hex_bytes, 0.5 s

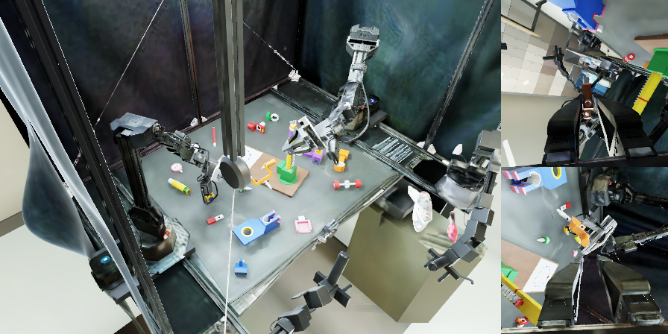R 111 764 837, -81 53 -24, -47 -84 -26, 18. L -8 857 805, 91 28 -30, 15 45 88, 12. Camera 1017, 0 71 71, 100 0 0

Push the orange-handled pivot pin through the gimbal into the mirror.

7F87F18337FA80B80FB74800800800800800800FFF
